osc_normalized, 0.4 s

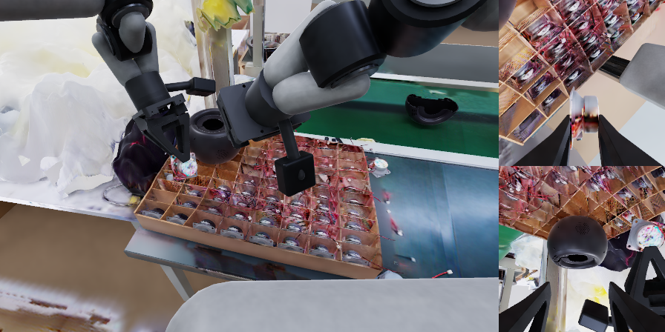R 363 67 229, 53 32 -79, -47 88 4, 49. L 371 178 169, -42 -37 -83, -62 -55 55, 22. Base. Camera 62 60 459, 70 0 -72, -1 -100 -1

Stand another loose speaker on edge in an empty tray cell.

[0.000, 0.000, 0.000, 0.000, 0.000, 0.000, -0.12, 0.083, -0.010, -0.057, -0.127, -0.155, -0.183, 0.79, 0.000, 0.000, 0.000]
